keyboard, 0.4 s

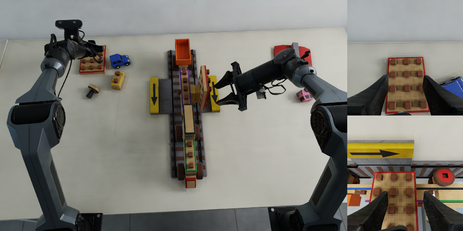R 147 725 425, -72 69 -2, 3 0 -100, 57. L -322 733 625, -2 73 68, 100 1 2, 57. Camera 827, 0 90 43, 100 0 0

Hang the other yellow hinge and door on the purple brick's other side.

L> a5 f8 w5 q1 l1
